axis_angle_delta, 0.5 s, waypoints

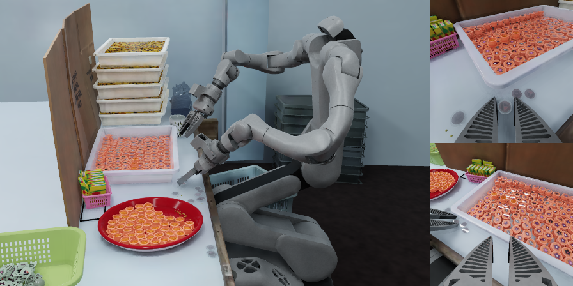R 536 -194 136, 59 32 -74, 48 -88 0, 33. L 556 38 19, 61 -39 -69, -53 -85 0, 34. Camera 616 1848 833, -10 -93 -34, -99 10 0

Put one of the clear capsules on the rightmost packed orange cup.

right rotation: -0.86 0.50 -0.02 0.1; gripper: 3.3
left position: 0.1 0.0 -0.2; rotation: 0.69 0.14 0.71 0.1; gripper: 3.3
